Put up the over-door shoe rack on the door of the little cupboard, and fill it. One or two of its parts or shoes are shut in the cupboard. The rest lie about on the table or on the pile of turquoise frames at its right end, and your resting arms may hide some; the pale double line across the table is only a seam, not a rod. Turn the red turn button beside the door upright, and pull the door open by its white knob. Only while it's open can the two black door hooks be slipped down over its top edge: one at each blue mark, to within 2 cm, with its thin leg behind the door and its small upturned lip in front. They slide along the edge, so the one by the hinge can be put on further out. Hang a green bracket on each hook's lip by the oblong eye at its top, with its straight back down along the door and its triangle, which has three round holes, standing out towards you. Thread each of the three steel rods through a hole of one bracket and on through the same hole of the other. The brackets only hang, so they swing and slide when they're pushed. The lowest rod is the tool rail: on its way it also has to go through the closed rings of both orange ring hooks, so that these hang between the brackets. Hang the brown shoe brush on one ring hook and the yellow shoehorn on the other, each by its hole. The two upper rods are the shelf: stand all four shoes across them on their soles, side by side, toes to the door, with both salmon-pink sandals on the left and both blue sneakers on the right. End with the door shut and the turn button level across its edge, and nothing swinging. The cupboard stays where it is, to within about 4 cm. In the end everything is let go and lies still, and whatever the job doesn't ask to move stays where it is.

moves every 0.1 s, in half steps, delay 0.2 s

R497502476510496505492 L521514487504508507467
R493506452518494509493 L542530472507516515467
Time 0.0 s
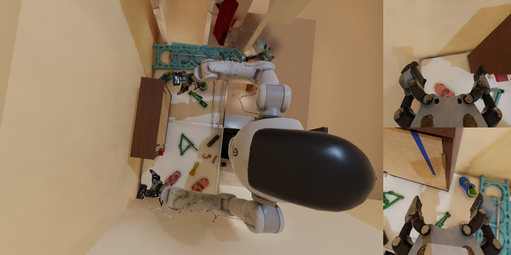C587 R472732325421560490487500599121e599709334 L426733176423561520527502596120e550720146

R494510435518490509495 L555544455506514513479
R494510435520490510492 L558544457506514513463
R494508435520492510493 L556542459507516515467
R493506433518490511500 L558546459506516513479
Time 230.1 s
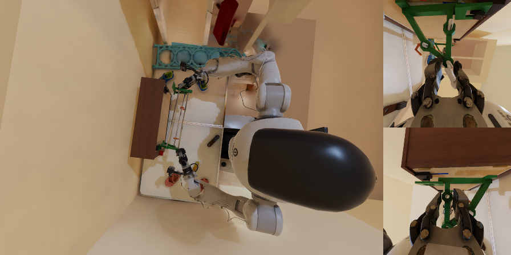C587 R477739322416500446502600497026e598700342 L478736227464501593494400499025e575721140

R492500502
hold
hold
hold
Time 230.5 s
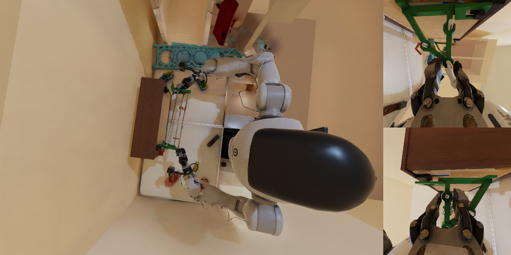C587 R475739322416500447502600496026e596701341 L478736227464501593494400499025e575721140

hold
R499502498
R498502494
R499500496
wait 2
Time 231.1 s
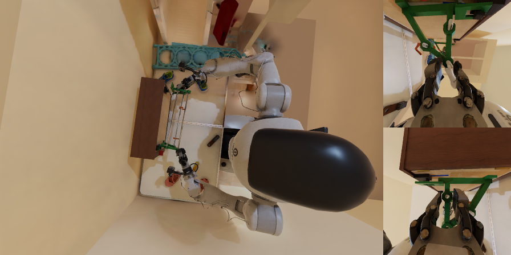C587 R475739322416500446502600497026e596701341 L478736227464501593494400499025e575721140

hold
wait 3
R499500496
R498500492
R498500488
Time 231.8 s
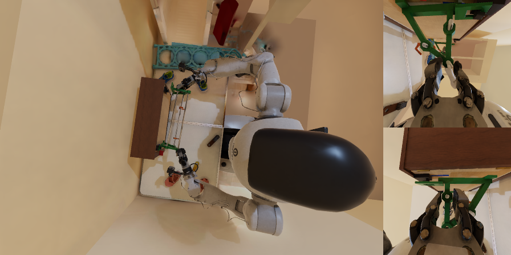C587 R475739321416500447502600496026e596701341 L478736227464501593494400499025e575721140

R498502488
R499502492
R501502496
hold
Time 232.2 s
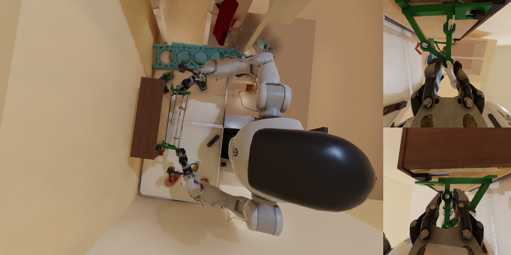C587 R475739320415500447502600497026e596701341 L478736227464501593494400499025e575721140

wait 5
R499498492
R496498482500498500490
R497500478502496499490
R496498480
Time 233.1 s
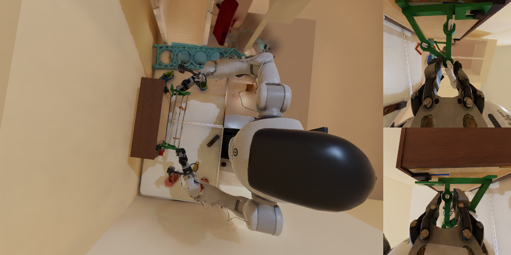C587 R474739319416500446502600497026e596702341 L478736227464501593494400499025e575721140

R495490483502496499490 L500500500494496502490
R495488483502494499490 L501500502490494501490
R495480491502492499490 L501500504490494501490
R496480495502492499490 L503500503492494501490
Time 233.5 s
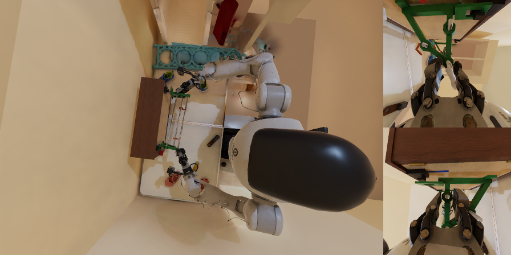C587 R474739315417501444503600498026e596702341 L478737227462503593494400501025e575721140

R496480499 L503500503494494500490
R497480499502496499490 L503500501494496500490
R498480501502496499490 L503500501494496502490
R498482501503496501490 L501500504494494502490
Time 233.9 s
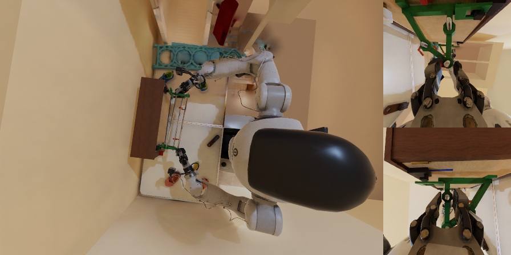C587 R473736313419503441504600499026e595700342 L478737227458509591495400507025e577720139

R498488501502496499490 L501500504496496499490
R498490501
R498492501
R498494501
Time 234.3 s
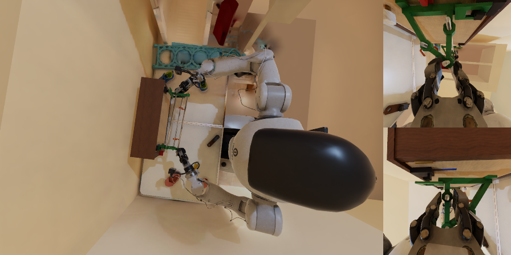C587 R473733313421504439505600501026e595698344 L478737227456511589495401510025e579720139

R499496503
R499496503
R499496503
R499496503
R499496503
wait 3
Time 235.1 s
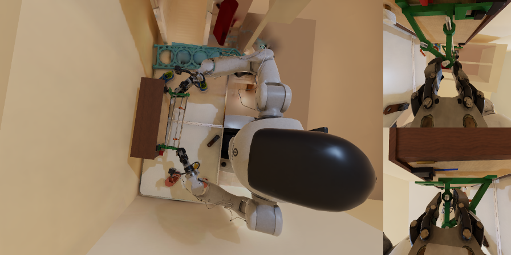C587 R473733313421504439505600501026e594698344 L478737227456512589495401510025e579720139

hold
R498500501
R496500499
R491502499
R489504499
R487502500
R487502500
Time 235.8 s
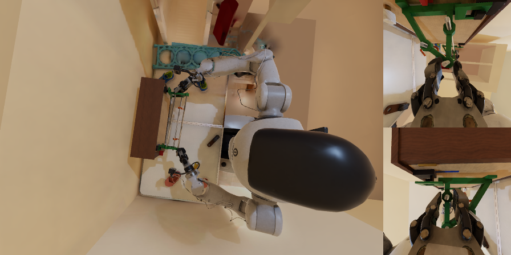C587 R472732313421504439504600501026e594699344 L478737228456512589495401510025e579720139

R487502500
R485504500
R491508499
R497514499
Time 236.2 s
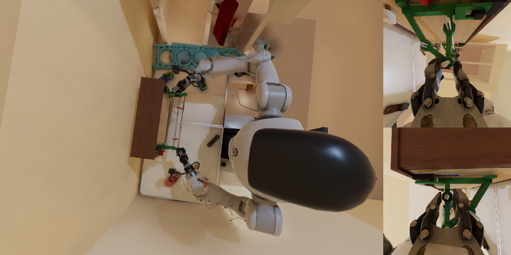C587 R469732314421504439504600501026e592700343 L478737228456512589495401510025e579720139

R501516497
R501516497
R501516497
R501514497
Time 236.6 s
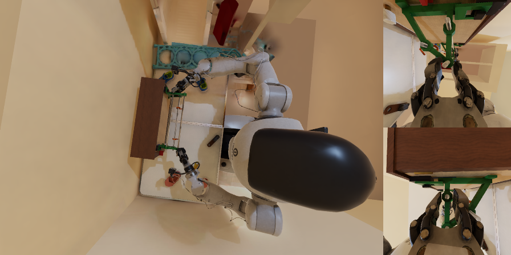C587 R468734314421504439504600501026e590702342 L478737228456512589495401510025e579720139

R501508497
R501504497
R501502497
R501502497
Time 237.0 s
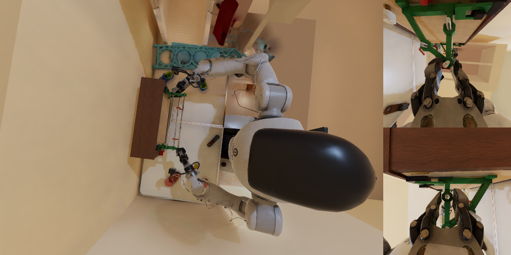C587 R468736314421504439504600501026e590702341 L478737228456512589495401510025e579720139

R499502498
hold
hold
R501502497
R501502497
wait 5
R501502497500500500514 L500500500500500500515
R501502497500500500514 L500500500500500500515
R500502500500500500512 L500500500500500500512
hold
hold
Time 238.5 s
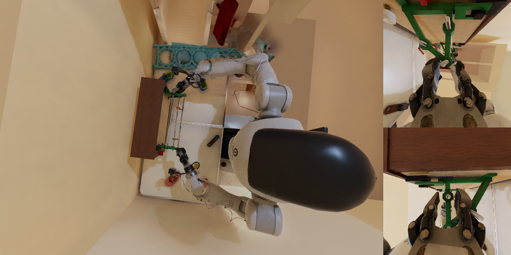C587 R468736313421504439504600501038e590703341 L478737228456512589495401510037e579720139

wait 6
R508500504 L517494476
R514498510 L535490451498502501500
R514500512 L534492447
R514500510 L531490499491510499500
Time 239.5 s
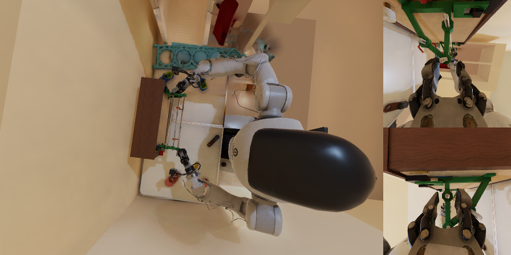C587 R469736314421504439504600501039e590702341 L480736225456511589495401510039e580719138

R514500510 L533484544487518498500
R516498510 L535476564487520500500
R510498505 L521482541492512502500
R510500505 L520484542492512501506
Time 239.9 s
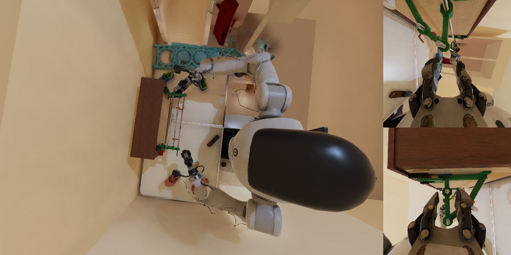C587 R472736316421504439504600501039e592701342 L487734226464518591494402517039e582717133

R513498508 L523486553487516498506
R514498510 L529476566490520501500
R511498507 L520482544494514502500
R511498507 L522484543490514501500
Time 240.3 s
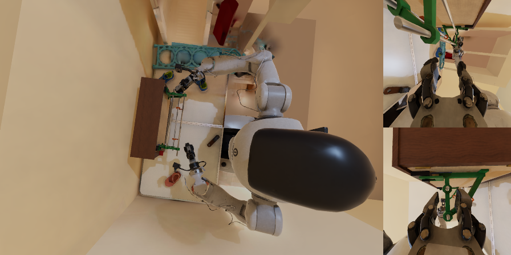C587 R474736318421504439504600501039e594700343 L492732236473526593495403525044e576718134

R516498510 L528486554483518499500
R516500510 L529478558487520500500
R518500509 L528484550484524503500
R522500510499502498500 L530492543478528503500
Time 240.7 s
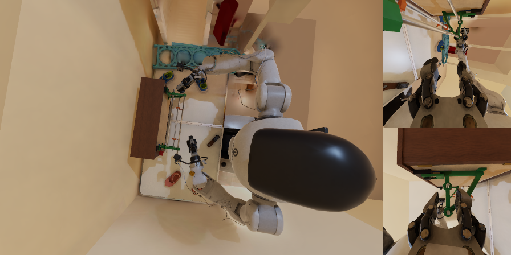C587 R476736320421504439504600501039e595698344 L498730246484535592497406535044e567719136

R525500507499504496505 L527498531474530504500
R527502504498506494505 L522502518474528504500
R529502497496508495505 L519508507474528504505
R527504493496508493500 L517512501472528505500
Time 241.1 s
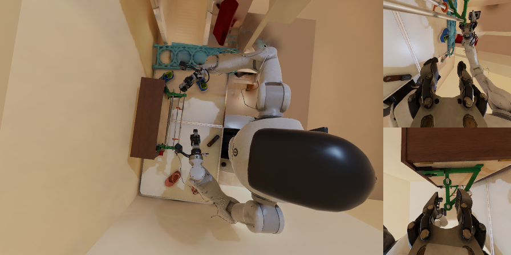C587 R480736321420505440506600500042e599695345 L505729253502549587506413549044e551718139

R528506489498508492505 L513514496470526505500
R526504490498510492500 L514514491472526505500
R527504487495510491506 L512518486473528507500
R527504487495508491505e532484496 L510520480473528507500
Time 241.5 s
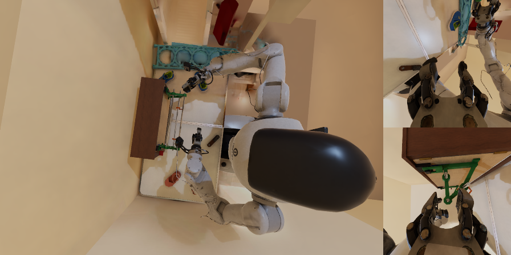C587 R485736321416507446510600497048e604690346 L510731252517565574519424562048e535712141

R527506487495508491507e533488492 L510520478472526505500
R526504490496510493505 L509520476470526505500
R527506487497510490505 L509520474471526507500e431430507
R527506485497510490500 L508520472473526507500e433424507
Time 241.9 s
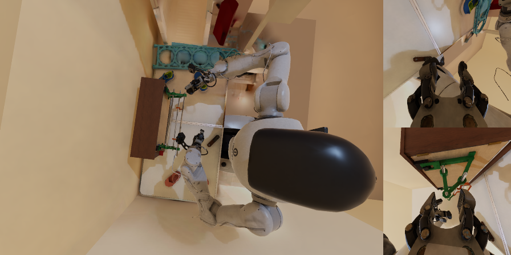C587 R490737318413510451515599494056e610686346 L514735247529578555534438570048e522703143

R528506483497510490500 L503526463471526509500
R527506481496510489500 L506524465471526507500
R526508477498510486506 L509522468471526507500
R525508473498510486506 L506522467473526507500e457434530
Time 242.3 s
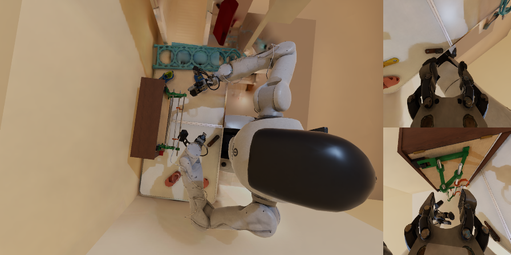C587 R495738316411515458521597490059e616684344 L516739241534588532550454573048e511691146

R522508470499508484507 L508524464473528507500e460430532
R519510467501506483500 L499526458471528509500
R515510462501506483505 L504524461471528507500
R513514460502504480500 L504524461473526507500
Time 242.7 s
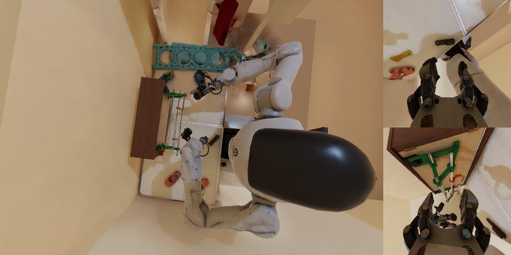C587 R500740311410525464531594488067e621681343 L519744233534594508566470569048e504680152

R507512456504502480505 L504524459473528508500
R502512453504500480500 L503526455473528508500
R499512450504498480500 L503526455475530508500
R494512449506496479500e469512514 L501528456475530508500
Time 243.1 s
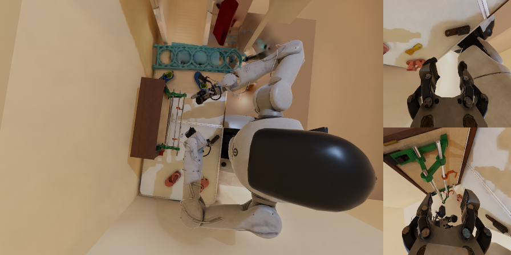C587 R502744303414539468544589489072e620679343 L520749225529594483580485558048e500671161

R492514442507496475500e455518516 L500528454477530507500e496460554
R489516438507496470500 L499528452477532507500
R492514433507494468500 L495530451480534509500
R492514433507496468500 L499532452483534505500
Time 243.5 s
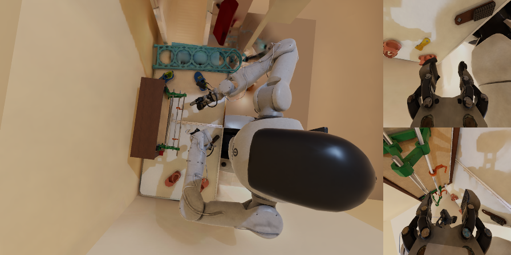C587 R502749293423557469561579494073e613682346 L521754216519591462592497540048e498664171

R492514433507498468500 L498532448487536504500e503470537
R492510433505498469500 L496532447489538504500e503464537
R492510435502500468500 L484532442497538505500
R496514440502502468500 L483534445504538501500
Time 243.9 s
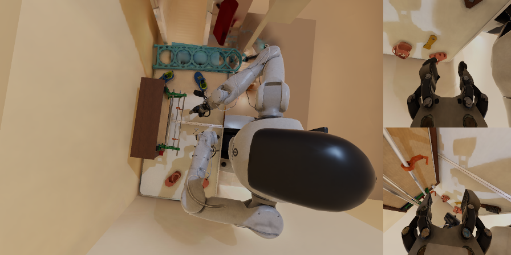C587 R503754281443577472580560500073e602696343 L520761206505587450599504516048e499660177

R498516442500500468500e418562453 L483530445511534494500e495464478
R503518442502500466500e406538467 L480528450517530493500e494458466
R507520450506498465500 L468522453521526493500
R512520446504496465500 L473520460526520490500
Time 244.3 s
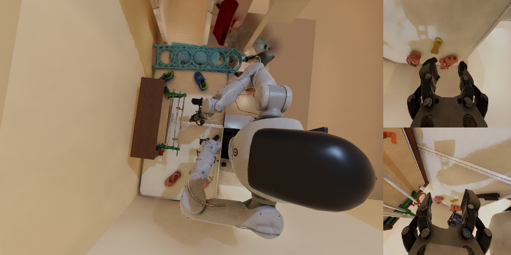C587 R504759270465590474593536500073e589712332 L517768197493590457599503489048e498655175

R523524447502490468500e417502482 L475516466527516487500
R531528446503486470500e413480502 L475516466525516488500
R521518472505490482500 L480508477515508493500
R527516479502484487500 L483508478515506493500
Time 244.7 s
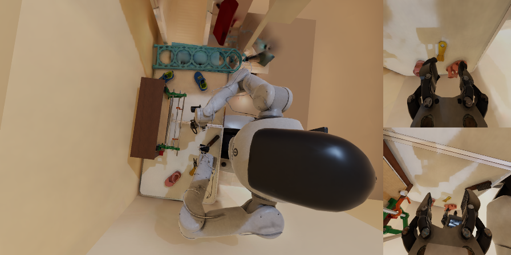C587 R509764258490596475599511505073e572716326 L511773192494597477596499472048e497649161

R547522468499476484500e465486503 L479512481524514490500
R541520470500480485500e463480508 L481510474517508493500
R540518479499478492500 L480510475517508493500
R553520477498472494500 L474514479524514490500
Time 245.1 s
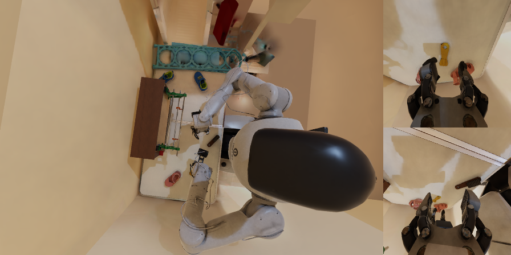C587 R516768251505597475598499517073e564713326 L508776189499600491593497464048e499646150

R546516481496478495500e484486509 L475512474517508495500
R552514477494476495500e482480516 L475512474517508495500
R554514485496468499500 L474514477526514490500
R544510486496476499500 L475512474515506493500
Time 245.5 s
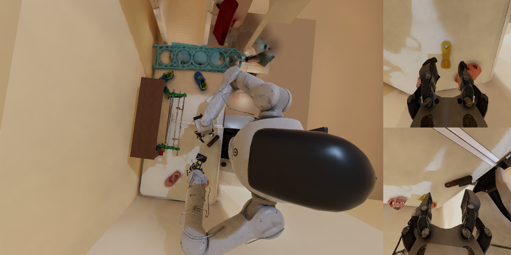C587 R525771246514596474594496534073e561712327 L505779186505600506589498455048e502645141

R542510487496480499500 L484506484
R546512486495476497500e482484508 Le505506490
R551512484494476495500e474480510 Le505504490
R523506499500486500500
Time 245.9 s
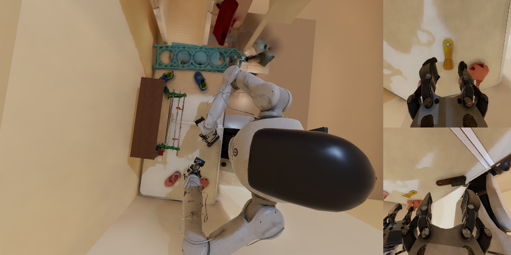C587 R534774243519595473586497550073e560711328 L502780183510599514587498451048e503646136

R520504496500488500500
R521504493498488501500
R524504490496488499500e477482505
R519504494497490499500e473478507
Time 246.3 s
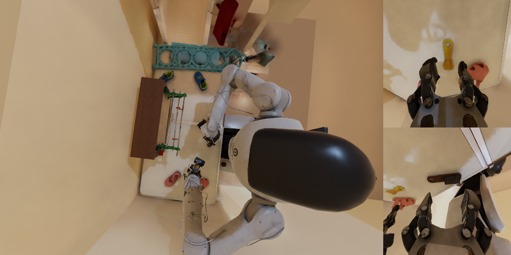C587 R539775242522594474580497559073e557708329 L502780183510598514587498451048e504646135

R513504500501490502500
R512504498498492501500
R517502493497492499500e477484501
R517502495499492498500e471478501
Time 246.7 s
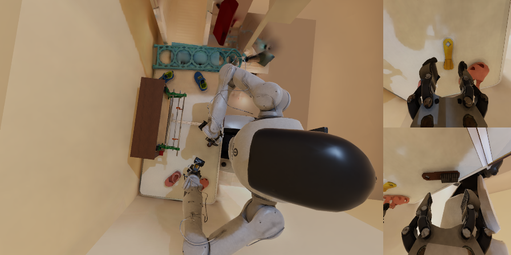C587 R543776240524594474576498565073e553706329 L502780183510599514587498451048e504646135

R506502500501494502500
hold
Re492492501
R504498499e492492501
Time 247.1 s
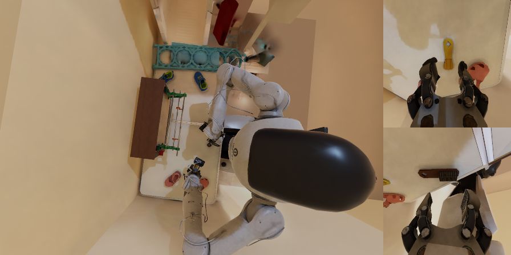C587 R545777239525593475574498568073e550704329 L502780183510599514587498451048e504646135

hold
hold
hold
hold
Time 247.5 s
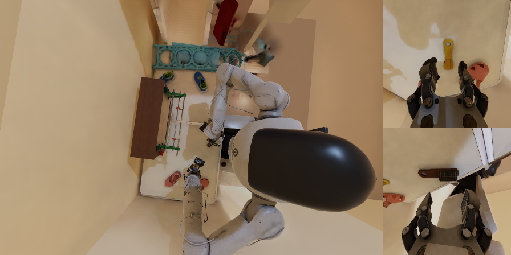C587 R545777239525593475574498568073e549703329 L502780183510599514587498451048e504646135

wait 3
Le491486524
Le484474549
L497498497e483468564
L496498495e486470567
